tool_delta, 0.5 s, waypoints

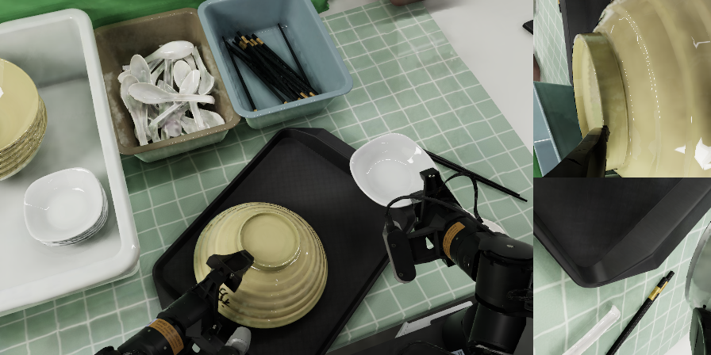R 231 626 275, -8 71 70, -34 -68 64, 3. L -49 668 160, 56 54 63, -37 84 -39, 99. Camera 749, 0 89 45, 100 0 0

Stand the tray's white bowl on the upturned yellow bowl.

R500500500500500500497 L498518481493499499501
